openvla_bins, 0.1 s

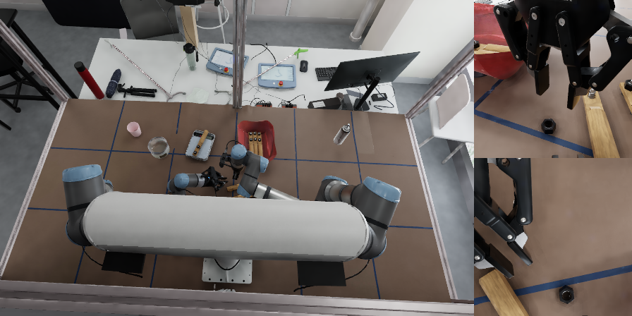R 2 95 1649, -1 42 91, 26 -87 41, 41. L -71 134 1657, 74 5 67, 30 87 -40, 21. Camera 1609, 2 -42 -91

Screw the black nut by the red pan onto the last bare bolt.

128 132 136 128 128 128 116 128 128 128 128 128 128 60
